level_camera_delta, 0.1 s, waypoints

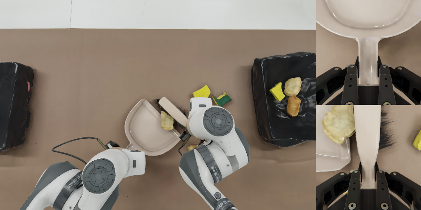R 157 806 7, 0 100 -2, 71 1 71, 24. L -97 790 -94, 4 100 1, 70 -2 -72, 30. Camera 856, 3 99 12, 100 -3 0

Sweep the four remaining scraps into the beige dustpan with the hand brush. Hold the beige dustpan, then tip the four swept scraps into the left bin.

R477494476502501500476 L508501514502499502470
